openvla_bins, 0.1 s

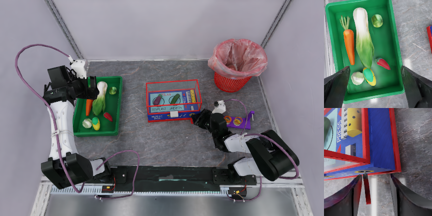R 186 47 995, -29 -55 79, 83 27 49, 43. L -331 -81 850, 12 -34 93, 99 11 -9, 81. Camera 949, -3 -49 -87

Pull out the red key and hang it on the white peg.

129 128 128 127 122 132 136 128 128 128 128 128 128 253
